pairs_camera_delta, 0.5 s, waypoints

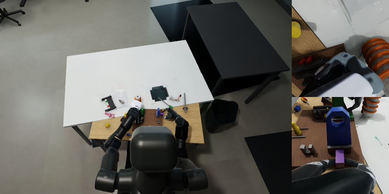R 132 139 1378, -83 26 50, 7 -83 55, 15, tips -22 108 163, -23 144 179, -27 98 112, -47 103 114, -64 103 107. L -69 108 1405, 13 59 79, 36 -78 52, 0, tips 47 118 155, 48 146 158, 42 111 103, 62 113 95, 77 117 89. Camera 1272, 0 -52 -85

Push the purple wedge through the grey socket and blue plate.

R: position x=-2 y=-1 z=+1 rotation rx=-0.6 ry=+0.5 rz=+0.2 grip=-15 thumb thumb_x=+0 thumb_y=+0 thumb_z=+0 index index_x=+0 index_y=+0 index_z=+0 middle middle_x=+0 middle_y=+0 middle_z=+0 | L: position x=-3 y=+23 z=+14 rotation rx=-3.3 ry=-1.0 rz=-0.1 thumb thumb_x=+0 thumb_y=+0 thumb_z=+0 index index_x=+0 index_y=+0 index_z=+0
